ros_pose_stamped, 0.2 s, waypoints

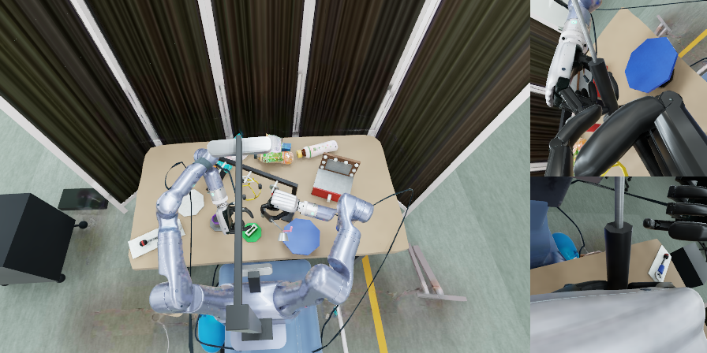R 312 -52 239, -39 74 -55, 43 67 60, 19, tips -9 95 125, -24 106 148, -27 73 96, -43 81 86, -57 79 69. L 270 5 288, 15 -84 -52, -64 32 -70, 33, tips 20 85 124, 44 111 144, 37 72 85, 53 78 76, 67 77 62. Camera -114 -38 1331, 48 -2 -88, -6 -100 -1
right_pose: {position: {x: 0.3116, y: -0.0521, z: 0.2395}, orientation: {x: -0.126, y: -0.870, z: -0.386, w: 0.280}}
right_gripper: {position: 0.0190}
right_thumb: {thumb_x: -0.0094, thumb_y: 0.0951, thumb_z: 0.1250}
right_index: {index_x: -0.0240, index_y: 0.1064, index_z: 0.1481}
right_middle: {middle_x: -0.0269, middle_y: 0.0726, middle_z: 0.0964}
right_ring: {ring_x: -0.0433, ring_y: 0.0808, ring_z: 0.0863}
right_little: {little_x: -0.0567, little_y: 0.0791, little_z: 0.0694}
left_pose: {position: {x: 0.2705, y: 0.0050, z: 0.2876}, orientation: {x: 0.332, y: -0.806, z: 0.478, w: 0.106}}
left_gripper: {position: 0.0329}
left_thumb: {thumb_x: 0.0202, thumb_y: 0.0854, thumb_z: 0.1241}
left_index: {index_x: 0.0440, index_y: 0.1110, index_z: 0.1440}
left_middle: {middle_x: 0.0372, middle_y: 0.0720, middle_z: 0.0855}
left_ring: {ring_x: 0.0530, ring_y: 0.0783, ring_z: 0.0763}
left_little: {little_x: 0.0669, little_y: 0.0769, little_z: 0.0623}

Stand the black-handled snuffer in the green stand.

right_pose: {position: {x: 0.3117, y: -0.0522, z: 0.2390}, orientation: {x: -0.127, y: -0.869, z: -0.387, w: 0.280}}
right_gripper: {position: 0.0000}
right_thumb: {thumb_x: -0.0095, thumb_y: 0.0950, thumb_z: 0.1251}
right_ring: {ring_x: -0.0433, ring_y: 0.0808, ring_z: 0.0862}
left_pose: {position: {x: 0.2753, y: 0.0233, z: 0.2725}, orientation: {x: 0.263, y: -0.844, z: 0.458, w: 0.095}}
left_gripper: {position: 0.0403}
left_thumb: {thumb_x: 0.0200, thumb_y: 0.0858, thumb_z: 0.1235}
left_index: {index_x: 0.0440, index_y: 0.1102, index_z: 0.1438}
